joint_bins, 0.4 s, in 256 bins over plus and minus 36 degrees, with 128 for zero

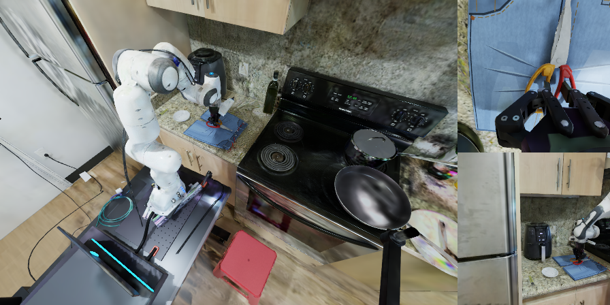R joints 0 6 -1 -139 2 146 -93, 493 -12 47, 2 1 -100, -100 3 -2, 26. Camera -260 -488 881, 54 27 -80, 44 -90 -1

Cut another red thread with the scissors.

128 141 127 147 128 122 127 0
